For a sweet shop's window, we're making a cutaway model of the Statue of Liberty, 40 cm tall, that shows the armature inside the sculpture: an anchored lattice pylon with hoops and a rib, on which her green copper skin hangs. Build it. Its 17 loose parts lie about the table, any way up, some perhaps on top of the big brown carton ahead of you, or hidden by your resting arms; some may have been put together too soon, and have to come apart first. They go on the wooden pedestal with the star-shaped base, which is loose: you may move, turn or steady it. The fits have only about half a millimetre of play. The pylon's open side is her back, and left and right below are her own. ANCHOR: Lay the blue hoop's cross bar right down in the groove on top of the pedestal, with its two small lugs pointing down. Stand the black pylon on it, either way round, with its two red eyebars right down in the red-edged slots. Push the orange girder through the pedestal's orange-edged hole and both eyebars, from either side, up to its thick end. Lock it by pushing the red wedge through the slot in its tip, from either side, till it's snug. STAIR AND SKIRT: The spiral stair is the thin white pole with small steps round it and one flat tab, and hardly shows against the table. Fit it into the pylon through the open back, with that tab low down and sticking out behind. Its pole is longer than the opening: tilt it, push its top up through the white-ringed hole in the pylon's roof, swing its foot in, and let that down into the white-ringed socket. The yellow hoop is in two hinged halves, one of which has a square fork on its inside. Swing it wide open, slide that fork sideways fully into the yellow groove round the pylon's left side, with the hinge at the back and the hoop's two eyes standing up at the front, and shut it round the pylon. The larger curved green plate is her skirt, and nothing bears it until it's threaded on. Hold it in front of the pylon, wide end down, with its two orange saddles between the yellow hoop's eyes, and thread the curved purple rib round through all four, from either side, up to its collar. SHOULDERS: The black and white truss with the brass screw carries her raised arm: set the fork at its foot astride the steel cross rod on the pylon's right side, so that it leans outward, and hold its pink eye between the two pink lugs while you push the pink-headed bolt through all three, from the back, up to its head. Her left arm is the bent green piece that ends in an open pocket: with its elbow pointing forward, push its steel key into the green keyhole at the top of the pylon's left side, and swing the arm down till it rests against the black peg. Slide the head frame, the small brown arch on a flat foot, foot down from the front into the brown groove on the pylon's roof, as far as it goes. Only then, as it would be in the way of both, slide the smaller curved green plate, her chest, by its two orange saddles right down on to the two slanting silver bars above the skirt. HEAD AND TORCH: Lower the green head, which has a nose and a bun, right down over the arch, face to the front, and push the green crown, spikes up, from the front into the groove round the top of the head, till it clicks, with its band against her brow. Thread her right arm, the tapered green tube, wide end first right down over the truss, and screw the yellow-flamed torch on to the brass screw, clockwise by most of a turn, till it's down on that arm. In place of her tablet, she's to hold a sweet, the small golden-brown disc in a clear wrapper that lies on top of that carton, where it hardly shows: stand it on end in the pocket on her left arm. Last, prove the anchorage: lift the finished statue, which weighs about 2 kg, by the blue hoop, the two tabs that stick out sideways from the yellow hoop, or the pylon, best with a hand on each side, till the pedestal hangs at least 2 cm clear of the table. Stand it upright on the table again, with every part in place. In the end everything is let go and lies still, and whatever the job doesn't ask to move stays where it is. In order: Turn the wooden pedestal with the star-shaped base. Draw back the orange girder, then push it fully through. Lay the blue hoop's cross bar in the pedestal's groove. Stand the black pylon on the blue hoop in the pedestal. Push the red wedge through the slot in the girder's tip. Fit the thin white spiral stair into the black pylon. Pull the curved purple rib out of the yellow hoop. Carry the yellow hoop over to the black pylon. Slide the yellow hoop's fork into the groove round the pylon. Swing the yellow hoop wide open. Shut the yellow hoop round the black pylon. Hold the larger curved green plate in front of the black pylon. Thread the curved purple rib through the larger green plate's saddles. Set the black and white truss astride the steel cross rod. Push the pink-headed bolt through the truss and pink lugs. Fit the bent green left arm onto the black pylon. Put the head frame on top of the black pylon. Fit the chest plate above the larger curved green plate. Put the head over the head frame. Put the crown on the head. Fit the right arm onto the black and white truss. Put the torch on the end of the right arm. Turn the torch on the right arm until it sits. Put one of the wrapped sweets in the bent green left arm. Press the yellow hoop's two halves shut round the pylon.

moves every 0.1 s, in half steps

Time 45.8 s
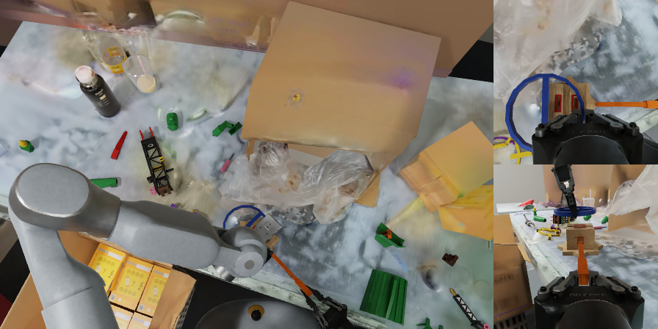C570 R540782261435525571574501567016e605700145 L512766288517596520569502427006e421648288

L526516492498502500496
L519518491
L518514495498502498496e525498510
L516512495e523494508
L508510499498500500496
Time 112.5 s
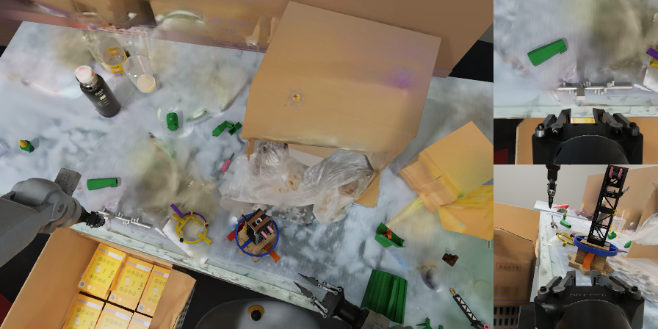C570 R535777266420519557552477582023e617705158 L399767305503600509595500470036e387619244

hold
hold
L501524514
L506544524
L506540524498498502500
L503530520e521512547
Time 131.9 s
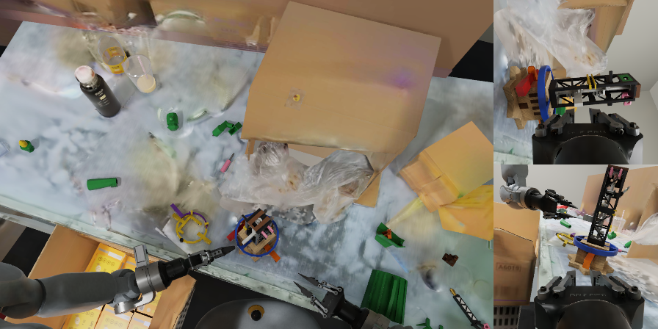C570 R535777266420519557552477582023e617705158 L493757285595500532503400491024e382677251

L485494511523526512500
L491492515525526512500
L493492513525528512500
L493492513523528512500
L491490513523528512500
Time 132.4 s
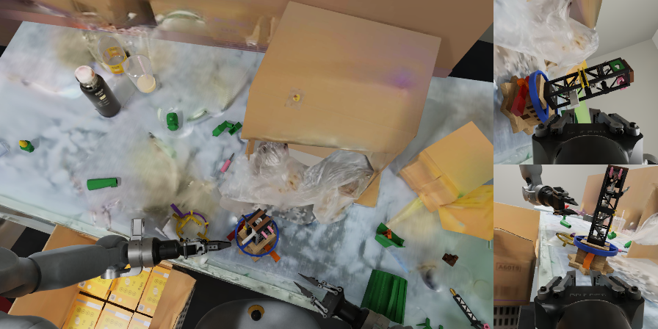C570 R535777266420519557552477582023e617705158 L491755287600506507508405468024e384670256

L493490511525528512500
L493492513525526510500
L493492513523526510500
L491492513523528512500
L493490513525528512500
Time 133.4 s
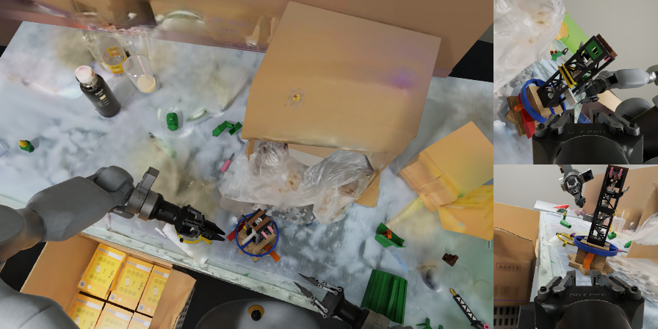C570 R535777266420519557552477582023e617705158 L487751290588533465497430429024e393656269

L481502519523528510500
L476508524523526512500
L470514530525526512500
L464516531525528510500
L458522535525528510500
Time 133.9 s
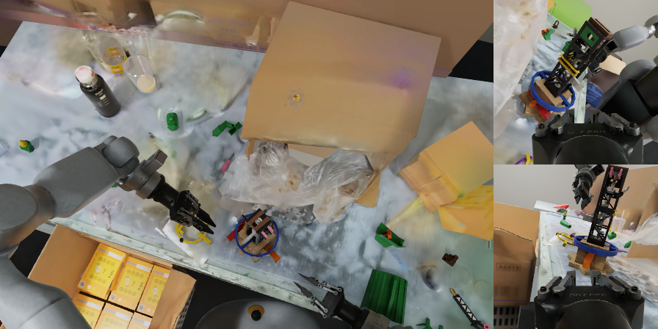C570 R535777266420519557552477582023e617705158 L480754296572550452483446418024e401651275

L457526539525526512500
L457526541525526512500
L457524539523528510500
L455526539523528510500
L455528539525528512500
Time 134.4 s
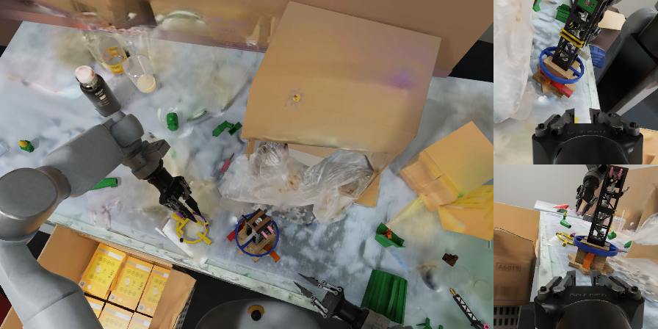C570 R535777266420519557552477582023e617705158 L468761305553567449466461414024e408649281

L455526537525528512500e535478520
L459524539525526510500e535476518
L455526537523526512500
L455526537523528512500
L459524537525528510500
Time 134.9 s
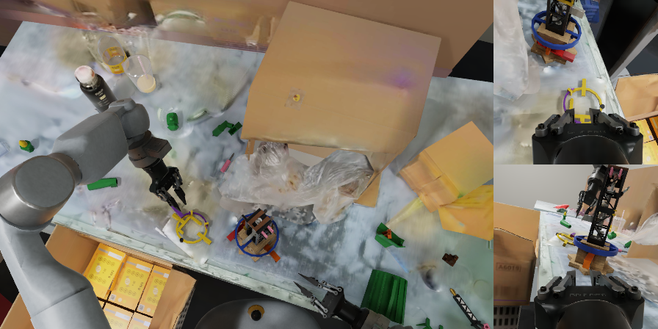C570 R535777266420519557552477582023e617705158 L456768314532583454447476419024e415644285

L459524537525528510500
L462522531521526511500
L474520524517522507500
L477516520512516505500
L487508509506508504500
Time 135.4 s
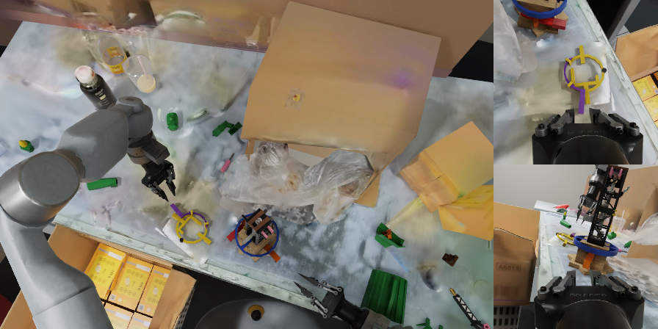C570 R535777266420519557552477582023e617705158 L447773321518591463434483427024e418641285

L491506509506508504500
L489508511508510503500
L491508509508510501500e486506495
L492506507506508502500e483508493
L496508506504506502500
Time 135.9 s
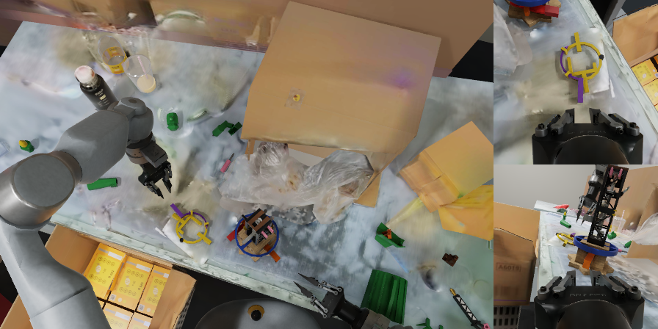C570 R535777266420519557552477582023e617705158 L444774324512594468429486431024e416641284

L496508506504506502500
L494508506506508502500
L496506504504506500500
Le490508497
Le490508497
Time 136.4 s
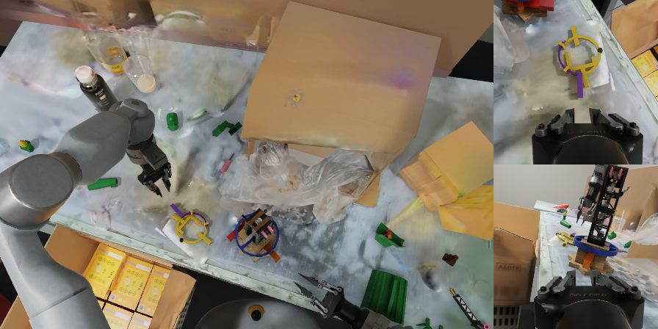C570 R535777266420519557552477582023e617705158 L442775325510595471426487434024e416642284

hold
hold
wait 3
L511520483
L520536471500500502500
L524536464
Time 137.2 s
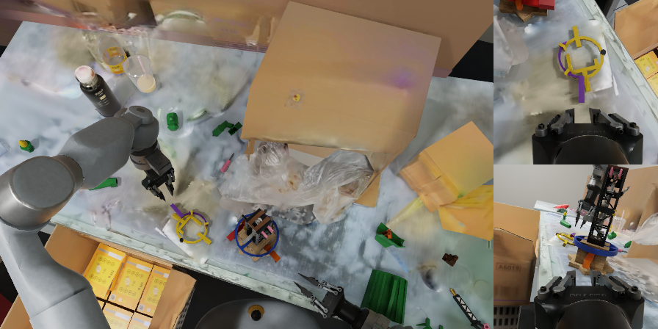C570 R535777266420519557552477582023e617705158 L445780322510595471427487433024e415643284

L516530473
L511528481
L509526483
L507518487
L503514492
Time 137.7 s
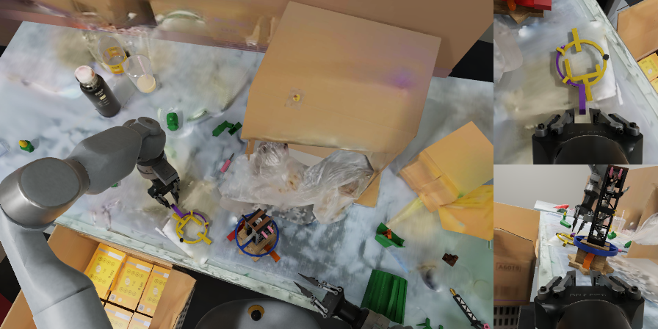C570 R535777266420519557552477582023e617705158 L447785319510595471427487433024e416646285

L502516494
L502516494
L502516494
L502514496
L502512496
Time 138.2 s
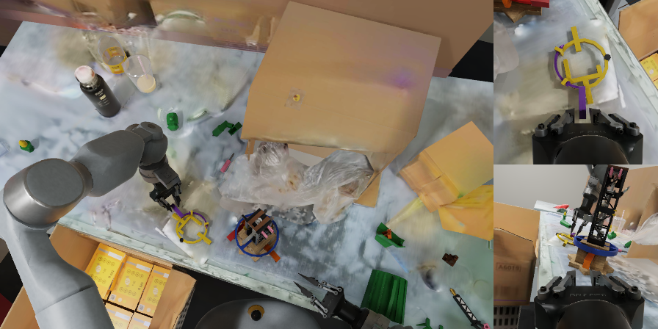C570 R535777266420519557552477582023e617705158 L448789317510595471427487433024e417648286

L500506498500500502476
L500502500500500502476
L500500500500500500486
L500500498500500500491
L500500498500500500491
L500500498500500500491
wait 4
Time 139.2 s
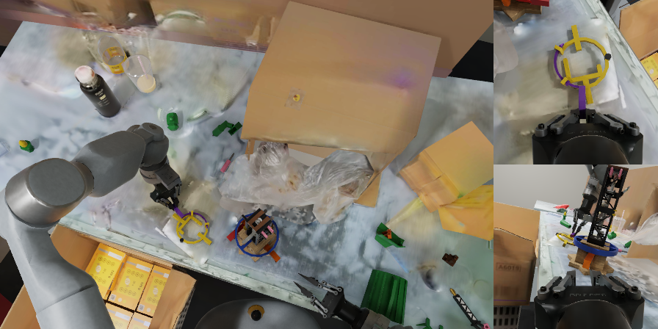C570 R535777266420519557552477582023e618705159 L448790317509595471427487433011e417647286

L500480502
L500460504
R494468528492494503494 L511442507498494494491
R488436557484486503494 L523436506495488490491
R483412575488482503495 L533432510493484484491
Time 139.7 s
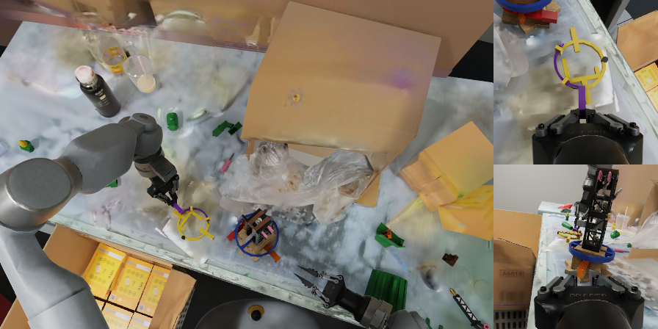C570 R534770273417523550548485586019e624705165 L450778317515594469431488429011e414642283

R483412573488482505500 L543430511490480479491
R483414571486482505500 L543432515490476477491
R485416573486482503500 L543434517490476477491
R485416573488482503500e520530587 L545434517488476477491
R485416573488482505500e511536591 L545434515488476477491
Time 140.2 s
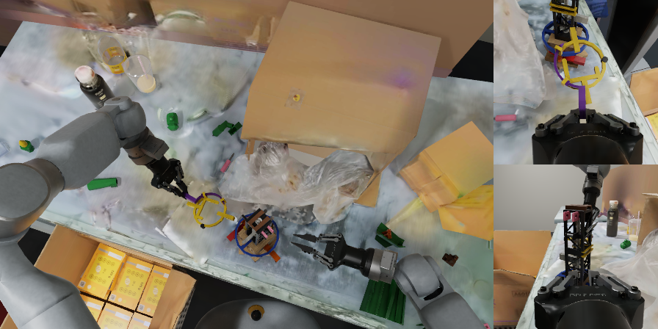C570 R530750291409525532534502594018e634709187 L462761319541584465445492417011e408641279

R485416575486484505500 L543436515490476479491
R487420577486484503500 L543436513490476479491
R487418577486484503500 L545432515488476477491
R489420577484486505500 L545434513488476477491
R487418577484486505500 L545436513490474477491
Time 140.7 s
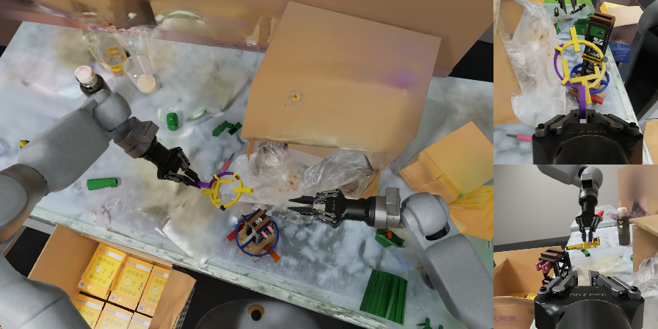C570 R527730308404525514519518596018e633715216 L473744322565569469465491407011e402641275

R487420577486484505500 L545434509488476477491
R488418579486484505500 L547432509488476475491e483492483
R488418581484486505500 L547432509488476475491e483490481
R486418579484486505500 L543438507488476479491
R485418577484484505500e479446626 L545436507488476479491
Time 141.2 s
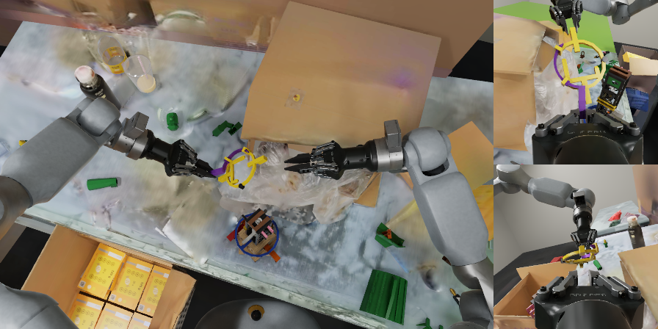C570 R523709326402521496503533594018e626713246 L485728325584551480485486402011e396640269

R488420579482484505500e477430624 L549430509490478475491
R490426579482486501500 L549432507490478475491
R494456551490492501500 L536450503491482483491
R498486522 L524466500493490488491
R500504504e520472501 L518474503497494492491
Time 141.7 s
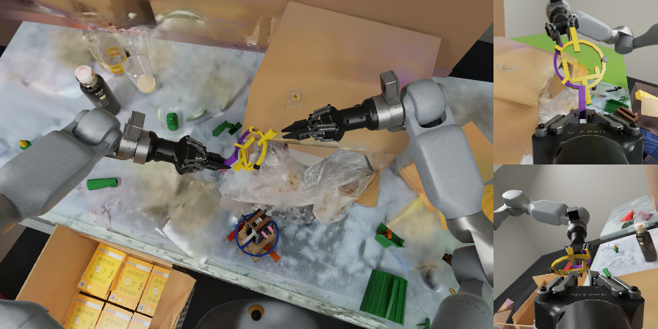C570 R521697338403518486495542591018e621702266 L493716326593536490498479402011e391641264

Re526466500 L514480503500494494491
R502506500 L512482501498496494491
L510484501498496494491
L508484503500496496491
Re520468501 L508486501500496496491
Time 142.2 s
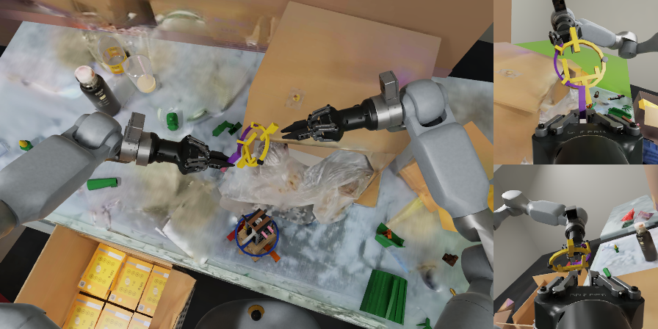C570 R521697338403518486495542591018e624698266 L495713327594532494501477403011e390641263

Re524460500 L508484503500496494491
R504506500 L508488501
L506492502
L504494502
L502494502
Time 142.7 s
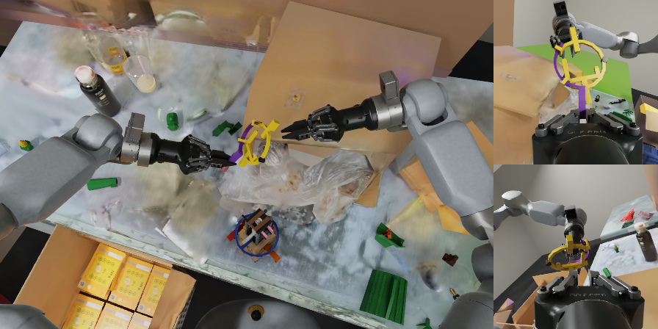C570 R521698338403519486495542591018e626694267 L496711327595530495502477403011e390641262

L502494502
L502496502
L502496502
L502496502
L502494502
L502494502
L502496502
L500496502
L500496502
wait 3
R472500502506490506500
R448500504513482511500
R456502505507488508500
R468504506502492504500e482482527
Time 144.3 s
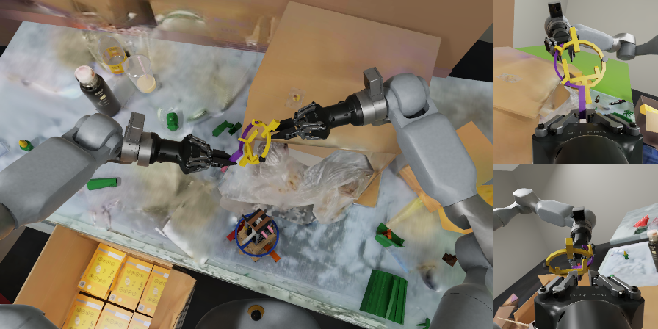C570 R514697338404514478484536592018e620694272 L496711327595530495502477403011e390641262

R468504502504492504500e486476525
R466508500504494502500
R474504500502496502500
R480502499
R482504497
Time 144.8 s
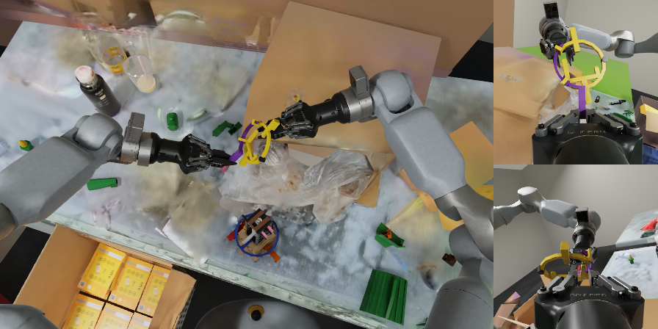C570 R507698338404513474480533592018e617692276 L496711327595530495502477403011e390641262

R486504497e502482506
R488504495e504480506
R490508497
R490504497
R488502497
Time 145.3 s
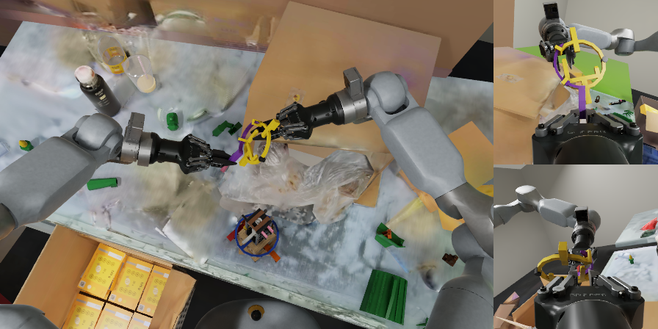C570 R505698337404513475480533592018e617690277 L496711327595530495502477403011e390641262

R490502497
R494502496500498500482e502488504
R498502498500498500482e502488504
R500504502500500500490
R502502502500502500493
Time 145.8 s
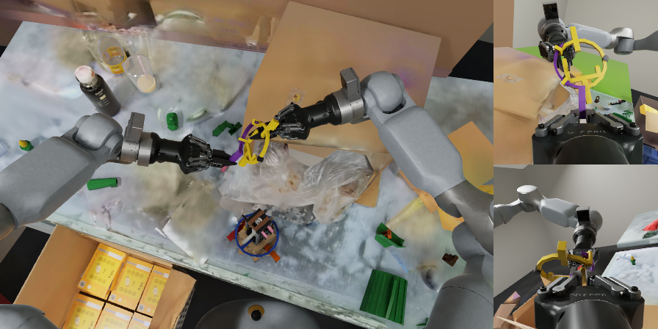C570 R503698337404513474479533592008e617688278 L496711327595530495502477403011e390641262

R500502502500502500493
R502502500500500500493
hold
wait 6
R500502500500504498493
R500500500502506498493
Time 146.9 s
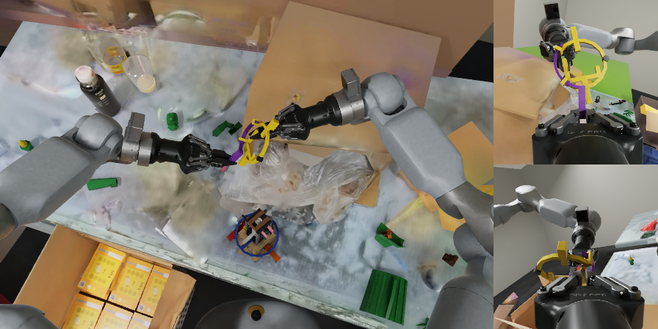C570 R503698337404513476481532593008e618689277 L496711327595530495502477403011e390641262

R500498498502506498493
R500498500502506498493
R500496500506508498493
R502496500510508499493
R502496500514508499493e525488484
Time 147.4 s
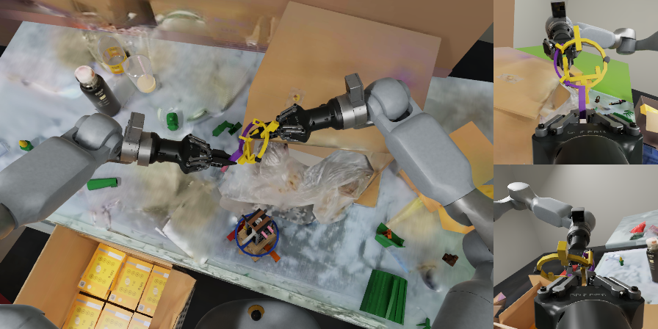C570 R503698337403516483488527595008e622689273 L496711327595530495502477403011e390641262

R502496500516508499493e525488482
R502496500518510497493
R502494500518512497493
R502494500518512497493
R502494498520510497493
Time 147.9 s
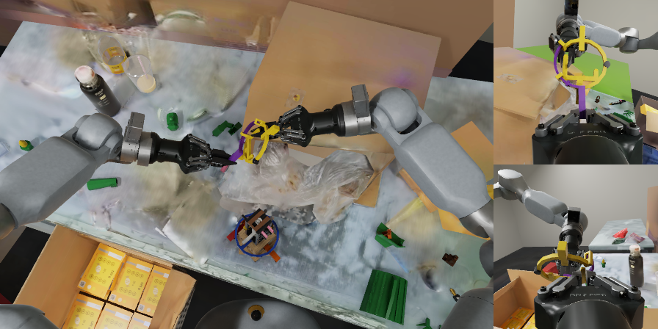C570 R504697338402520495498512599008e628687268 L496711327595530495502477403011e390641262

R502496498520510499493
R502494498518510499493
R502496498518510497493
R504494500518512497493
R504494498518512499493
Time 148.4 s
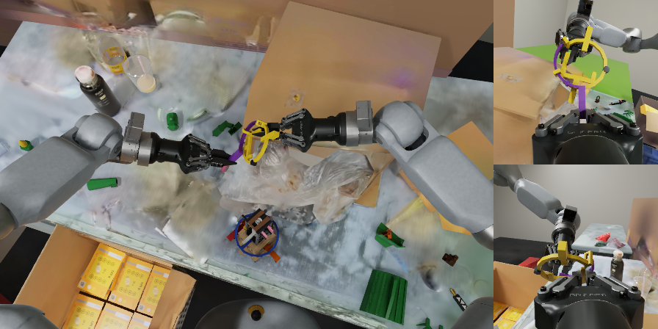C570 R505696338403522509508495600008e633686262 L496711327595530495502477403011e390641262

R502494498518510499493
R502494498518510497493
R502494498518512497493e514508475
R502494498518512499493e512510473
R502494498518510499493
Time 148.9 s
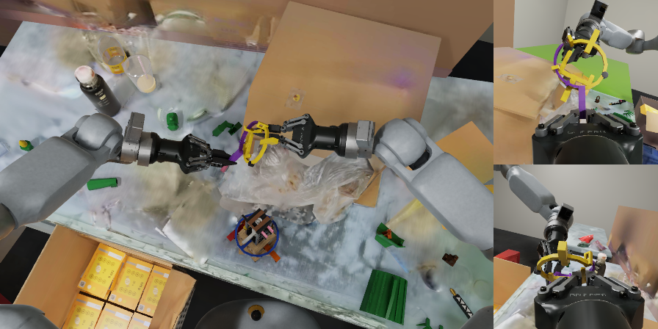C570 R505695338405521522517479596008e637687256 L496711327595530495502477403011e390641262

R504492498518510499493
R504492498518512499493
R502494496518512497493
R502494496518510497493
R502492496520510499493
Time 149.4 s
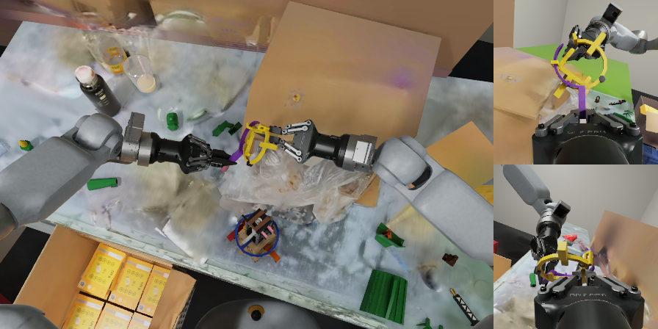C570 R506693338408518535526463589008e640686251 L496711327595530495502477403011e390641262

R502494496518512499493
R502494496518512499493
R502494496518510499493
R502494496518510499493
R502494494518512497493
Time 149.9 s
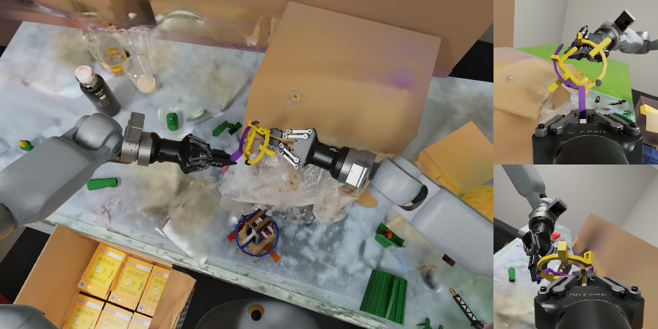C570 R507692338413513547534448578008e643687246 L496711327595530495502477403011e390641262

R502494494516512497493
R502494494516510499493e501514484
R500496494518510499493e501516484
R500496496518512499493
R502494494518512499493
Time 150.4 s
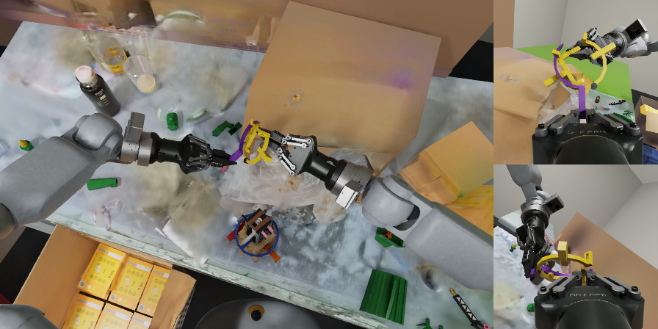C570 R508691338418506557540435564008e643689243 L496711327595530495502477403011e390641262

R502494494516510499493
R500496494516510499493
R500496494518512499493
R500496494518512499493
R500496494516510499493
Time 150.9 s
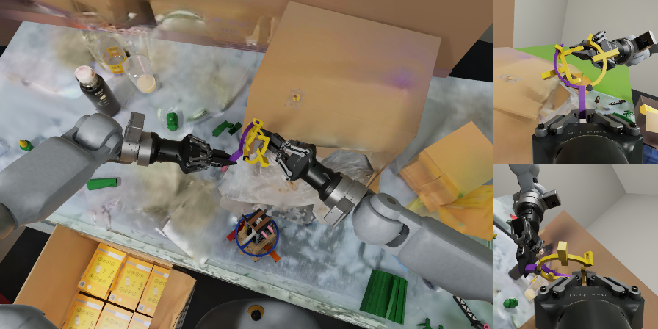C570 R508690337425498566544425548008e643691241 L496711327595530495502477403011e390641262

R500496494516510499493
R500496494516512499493
R500496494516512499493
R500494494518510499493
R500496494518510499493
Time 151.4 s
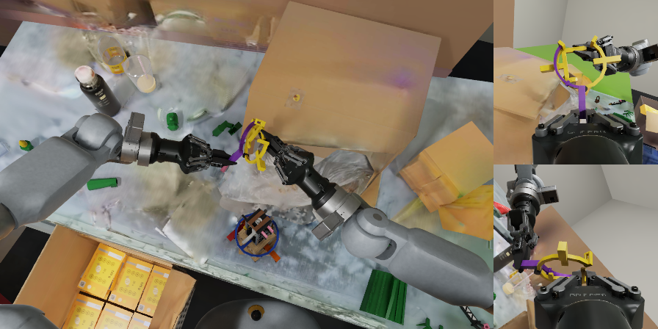C570 R509689336431488572547417531008e641695241 L496711327595530495502477403011e390641262

R500496494518510499493e488530495
R499496492516512499493e486532495
R500496494516512501493
R497494492518510501493
R497500492516510499493
